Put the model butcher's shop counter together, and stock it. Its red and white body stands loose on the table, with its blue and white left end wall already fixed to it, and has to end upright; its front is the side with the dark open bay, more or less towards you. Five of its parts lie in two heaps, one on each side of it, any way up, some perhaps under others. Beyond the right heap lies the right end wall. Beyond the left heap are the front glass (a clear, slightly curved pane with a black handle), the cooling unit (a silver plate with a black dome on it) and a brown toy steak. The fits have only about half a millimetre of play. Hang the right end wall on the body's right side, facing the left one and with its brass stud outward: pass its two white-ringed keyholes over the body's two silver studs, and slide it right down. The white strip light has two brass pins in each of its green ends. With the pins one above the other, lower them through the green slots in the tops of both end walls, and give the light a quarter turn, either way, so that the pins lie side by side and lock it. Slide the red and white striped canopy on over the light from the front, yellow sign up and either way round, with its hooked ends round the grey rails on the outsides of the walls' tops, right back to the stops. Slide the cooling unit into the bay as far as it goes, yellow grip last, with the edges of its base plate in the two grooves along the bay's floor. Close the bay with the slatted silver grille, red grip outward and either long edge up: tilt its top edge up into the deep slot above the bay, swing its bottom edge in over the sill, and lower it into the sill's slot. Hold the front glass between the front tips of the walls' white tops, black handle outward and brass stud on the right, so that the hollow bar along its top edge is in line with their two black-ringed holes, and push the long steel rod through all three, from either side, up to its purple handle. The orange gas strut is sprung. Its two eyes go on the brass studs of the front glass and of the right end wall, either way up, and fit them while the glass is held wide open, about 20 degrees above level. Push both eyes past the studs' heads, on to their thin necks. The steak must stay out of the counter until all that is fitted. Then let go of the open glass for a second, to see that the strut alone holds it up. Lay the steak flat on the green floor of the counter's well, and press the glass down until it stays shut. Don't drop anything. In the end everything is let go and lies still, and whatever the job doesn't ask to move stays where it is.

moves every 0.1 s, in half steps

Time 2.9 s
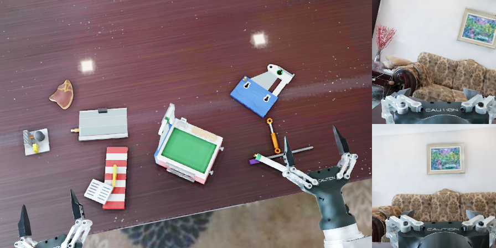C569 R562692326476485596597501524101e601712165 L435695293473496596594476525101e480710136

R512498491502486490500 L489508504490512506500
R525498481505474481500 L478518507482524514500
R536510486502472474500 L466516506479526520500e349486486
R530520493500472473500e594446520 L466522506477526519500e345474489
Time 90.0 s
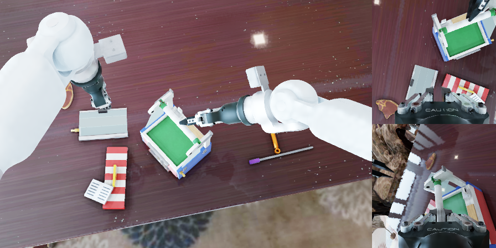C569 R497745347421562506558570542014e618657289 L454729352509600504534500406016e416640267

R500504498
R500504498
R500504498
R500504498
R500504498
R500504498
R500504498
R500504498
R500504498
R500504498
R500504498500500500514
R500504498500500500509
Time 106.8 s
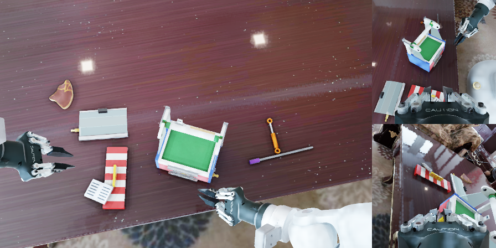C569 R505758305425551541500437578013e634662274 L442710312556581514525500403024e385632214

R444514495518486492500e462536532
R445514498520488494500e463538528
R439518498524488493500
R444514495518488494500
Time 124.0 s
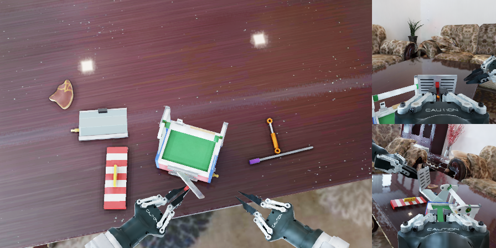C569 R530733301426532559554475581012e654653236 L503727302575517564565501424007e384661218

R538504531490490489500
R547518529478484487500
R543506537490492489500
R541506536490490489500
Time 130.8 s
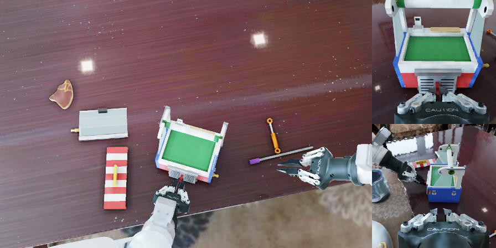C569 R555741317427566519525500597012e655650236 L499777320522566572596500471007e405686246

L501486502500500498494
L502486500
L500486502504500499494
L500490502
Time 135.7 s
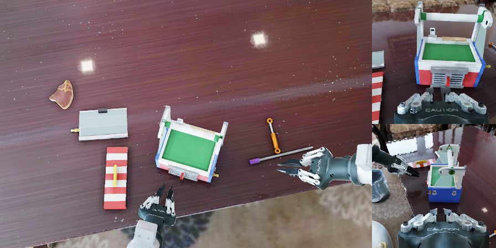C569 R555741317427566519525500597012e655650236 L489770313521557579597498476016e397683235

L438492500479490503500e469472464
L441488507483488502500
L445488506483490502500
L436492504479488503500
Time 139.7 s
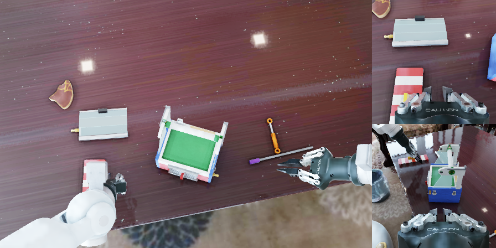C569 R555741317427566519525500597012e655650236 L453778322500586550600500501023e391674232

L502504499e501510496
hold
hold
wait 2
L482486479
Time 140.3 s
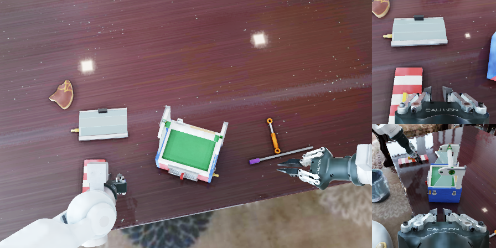C569 R555741317427566519525500597012e655650236 L453778322500586550600500501023e391674230

L466470461
L471474467
L481474469500500498500
L478474464
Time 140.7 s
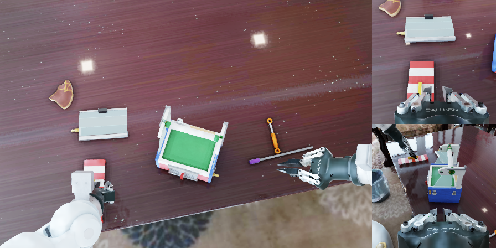C569 R555741317427566519525500597012e655650236 L446772315499586550600500502023e387670222

L473474465
L488486479
L492488482
L490488481
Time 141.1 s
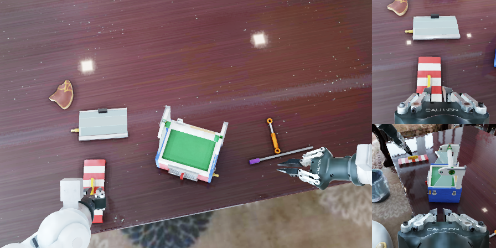C569 R555741317427566519525500597012e655650236 L442769311500586550600499502023e384666215

L488488481
L491490486
L493490486
L493492488
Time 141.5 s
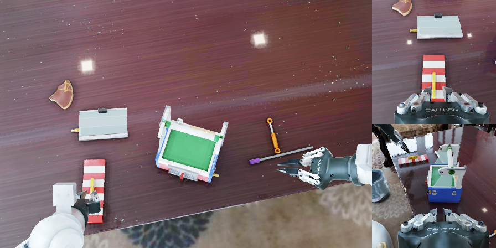C569 R555741317427566519525500597012e655650236 L440767308500586550600499502023e383664211

L494492488
L494492488
L496494491
L499498494
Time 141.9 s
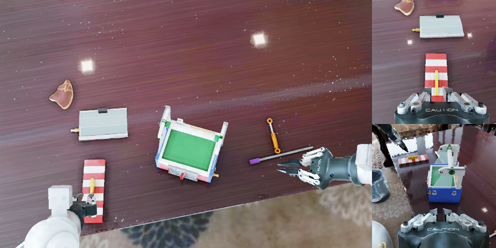C569 R555741317427566519525500597012e655650236 L438766306500586550600499502023e383663209

hold
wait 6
L500520510
L500536518500498502500
L498536518
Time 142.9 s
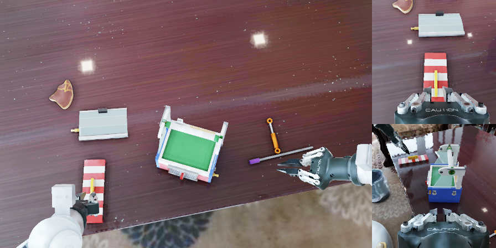C569 R555741317427566519525500597012e655650236 L439770308499586550600500502023e384665212

L496528516
L496526516
L499524512
L500518510
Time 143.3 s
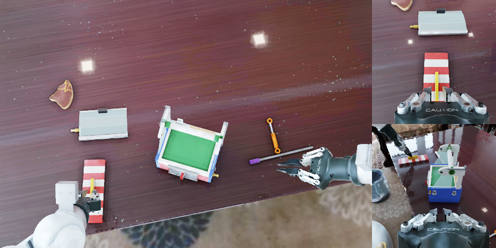C569 R555741317427566519525500597012e655650236 L438774311499586550600500502023e385667215

L499510506
L499510506
L500514508
L500516508
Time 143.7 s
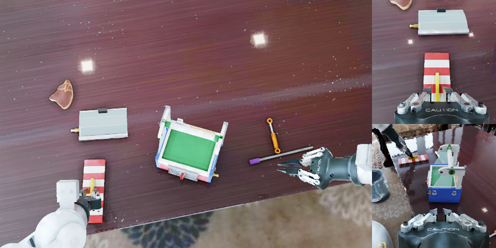C569 R555741317427566519525500597012e655650236 L438776312499586550600500502023e385668216

L500514508
L499510506
L501506504
hold
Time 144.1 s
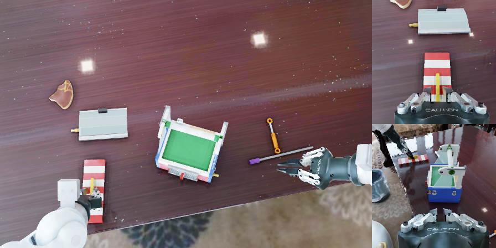C569 R555741317427566519525500597012e655650236 L438778313499586550600500502023e385669217

hold
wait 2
L500500500500500500477
L500500500500500500477
L500500500500500500486
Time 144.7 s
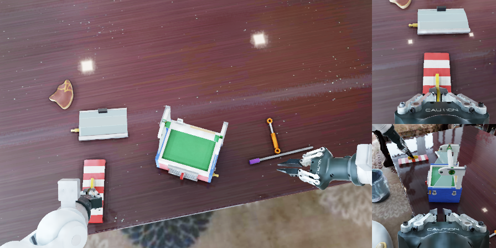C569 R555741317427566519525500597012e655650236 L438778313499586550600500502006e385669217

L500500500500500500495
L500500500500500500495
L500500500500500500495
L500478500
L500456500
L511426507502508500495
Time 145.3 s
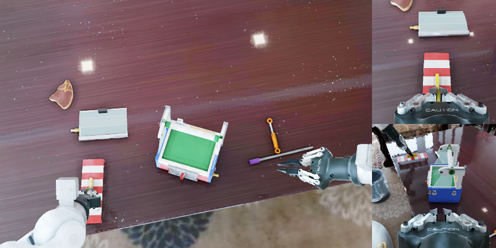C569 R555741317427566519525500597012e655650236 L438773312499587550600501501006e385667216

L523412507502518499495
L537424511502528499495
L543444510502534499495
L547454509502538499495
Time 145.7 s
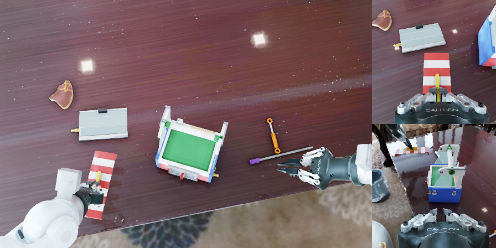C569 R555741317427566519525500597012e655650236 L446760313511587549598500480006e383662214

L541454510502538500495
L542454512502536500495
L542456512502536500495
L544458512500538500495
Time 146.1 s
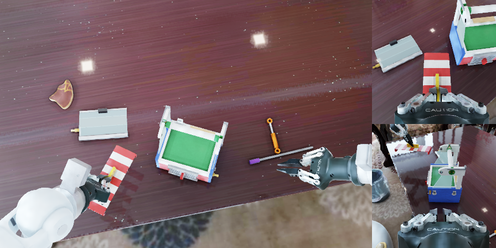C569 R555741317427566519525500597012e655650236 L456752314524586544588500453006e383659216

L542460512500536500495e504456534
L539466511502536500495
L539472507500538500495
L539474509500536502495e511462542
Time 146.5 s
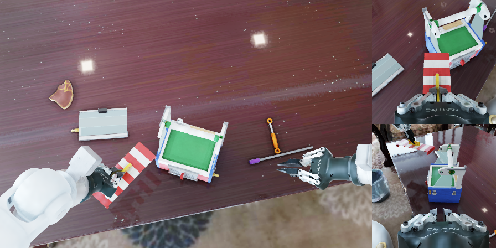C569 R555741317427566519525500597012e655650236 L465745316535586536572499431006e385652223

L540472513501536502495e515456549
L541478510500538500495
L539482509500536500495
L537484511502536500495
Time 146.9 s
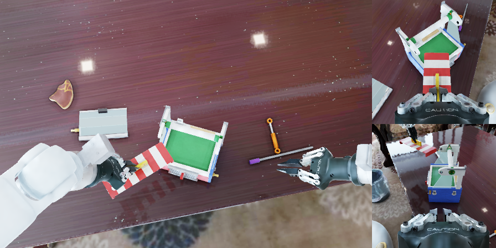C569 R555741317427566519525500597012e655650236 L474741317544586525550499414006e389645233

L540486511502536500495e530456556
L539490511500536502495e537454562
L539492511500536502495
L539496511500536500495
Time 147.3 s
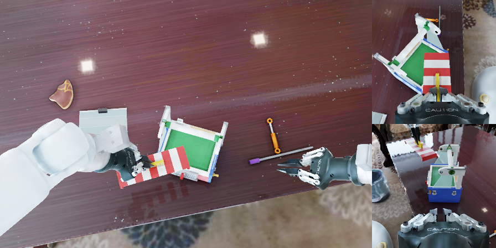C569 R555741317427566519525500597012e655650236 L483739318549586512525499403006e395639244

L538496513502536500495
L538498513501536502495
L540498513500536502495
L522498511500522500495
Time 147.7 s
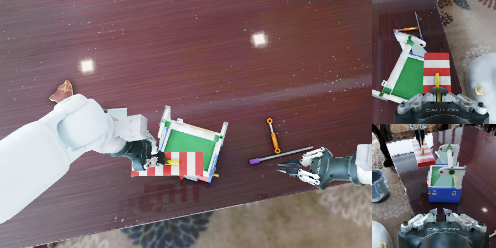C569 R555741317427566519525500597012e655650236 L491739319551586499499499400006e404637255

L518500510502518500495
L521500507502522500495
L530498505500522500495
L513498507500512500495
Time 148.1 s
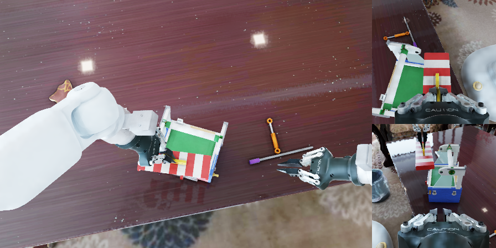C569 R555741317427566519525500597012e655650236 L495739320550586492485499401006e409637261

L513498507500510500495
L513498505500512500495
L517498506502512499495
L515496508502512499495
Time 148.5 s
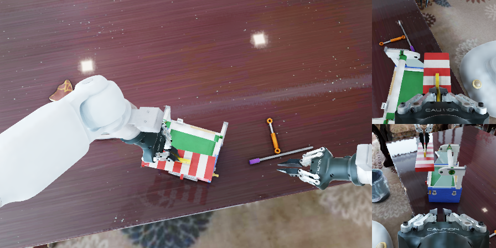C569 R555741317427566519525500597012e655650236 L497739321549586488477500403006e412637264

L516496504500512500495
L515496506500512500495
L509498504500506500495
L503498505
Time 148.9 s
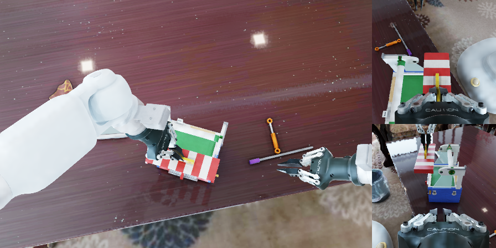C569 R555741317427566519525500597012e655650236 L499739321548586485471499404006e415637266

L501496502
L501496502
hold
L502496500
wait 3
L507498506502496500495
L512498511504490501495
L511498513502492499495
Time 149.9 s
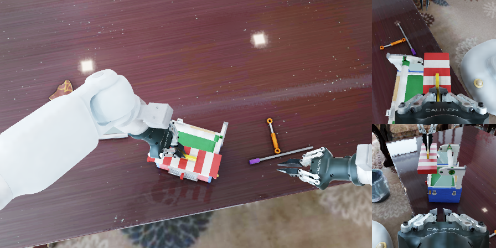C569 R555741317427566519525500597012e655650236 L501738323548587488475501403006e415637266

L508498510500496498495
L503500515500494500495
L505500513
L497502512
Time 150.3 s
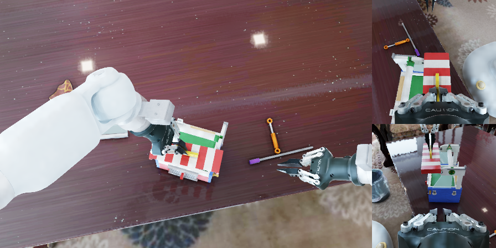C569 R555741317427566519525500597012e655650236 L502738325549587490478501403006e416637267

L492502508
L492502506
L492502506500502500495
L494502507500506500495
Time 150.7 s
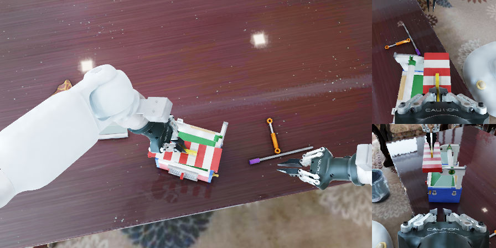C569 R555741317427566519525500597012e655650236 L501738326549586489476501403006e417638267

L496504509500508500495
L499504512500508500495
L503504513500506502495
L502502509
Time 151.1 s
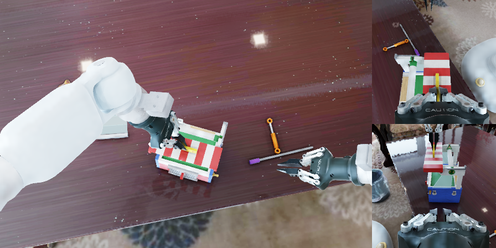C569 R555741317427566519525500597012e655650236 L501738328548586486472501404006e419638269

L499502504
hold
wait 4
L500502508500500500508
L503502515
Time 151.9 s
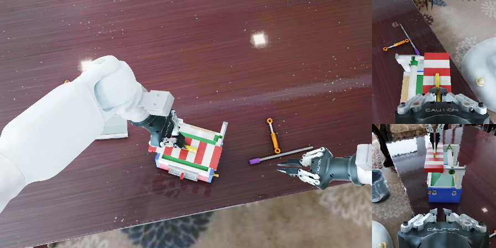C569 R555741317427566519525500597012e655650236 L501739329548587486471500404006e420639270

L503500513
L503498513
L505500515
L505500515
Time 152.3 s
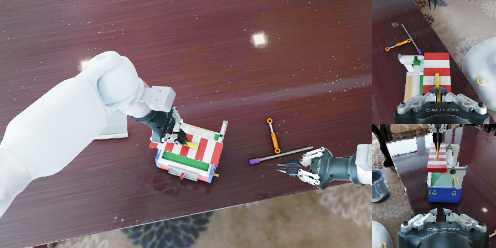C569 R555741317427566519525500597012e655650236 L502738331548587486471500404006e422639271

L505502515
L505502515
L505502513
L503502507
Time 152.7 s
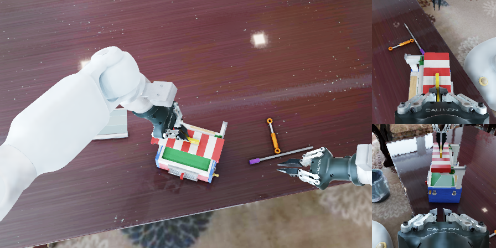C569 R555741317427566519525500597012e655650236 L503738334548587486471501404006e424640272

hold
hold
hold
L502500509500500498514
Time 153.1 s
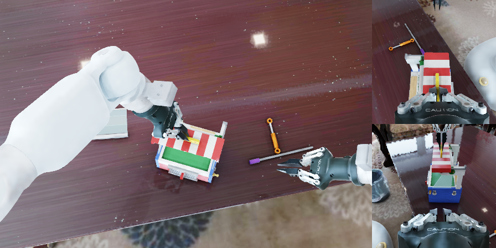C569 R555741317427566519525500597012e655650236 L503739334548587486471501404007e425640273

L504498517499502498508
L508496528498502500505
L512494536
L509496525
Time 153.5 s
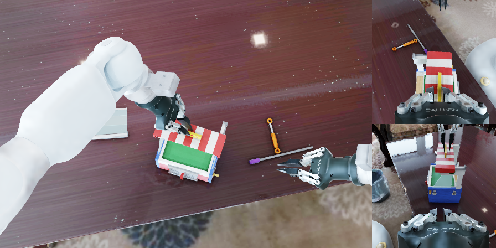C569 R555741317427566519525500597012e655650236 L504739339548586485470500405015e429642276

L507496522
L508496520
L510496521
L505496515
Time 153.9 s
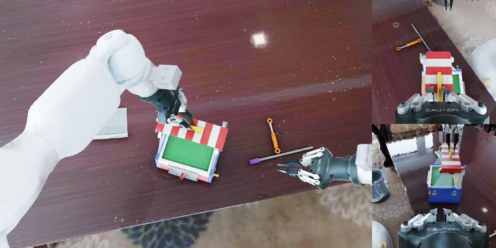C569 R555741317427566519525500597012e655650236 L505739342548586485470500404015e432644277

L505496513e505512503
L507496514e507514504
L506498512
L503496507
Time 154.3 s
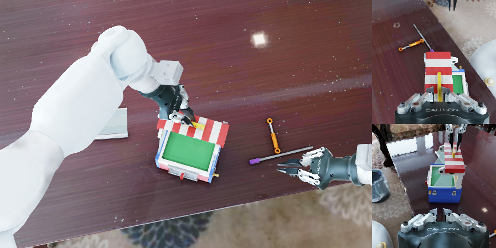C569 R555741317427566519525500597012e655650236 L506739344548586485470500404015e434646278

L501496504
L500498500
L499498496
L499498496
